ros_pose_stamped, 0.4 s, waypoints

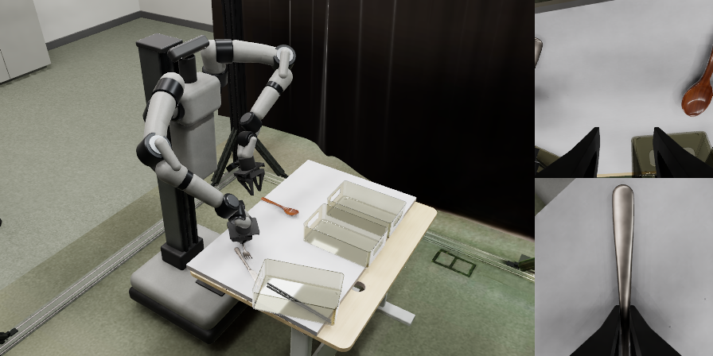R 320 -173 15, -25 23 -94, 68 73 0, 7. L 275 -21 123, 34 -6 -94, 19 98 0, 36. Camera 1153 -1301 1239, -45 69 -56, 84 54 0
right_pose: {position: {x: 0.3201, y: -0.1728, z: 0.0150}, orientation: {x: -0.359, y: -0.917, z: -0.064, w: 0.164}}
right_gripper: {position: 0.0066}
left_pose: {position: {x: 0.2750, y: -0.0209, z: 0.1226}, orientation: {x: 0.094, y: 0.980, z: -0.016, w: 0.173}}
left_gripper: {position: 0.0356}

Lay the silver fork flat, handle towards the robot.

right_pose: {position: {x: 0.3340, y: -0.1498, z: 0.0792}, orientation: {x: -0.259, y: -0.950, z: -0.044, w: 0.171}}
right_gripper: {position: 0.0000}
left_pose: {position: {x: 0.2727, y: -0.0199, z: 0.1206}, orientation: {x: 0.096, y: 0.972, z: -0.021, w: 0.215}}
left_gripper: {position: 0.0351}
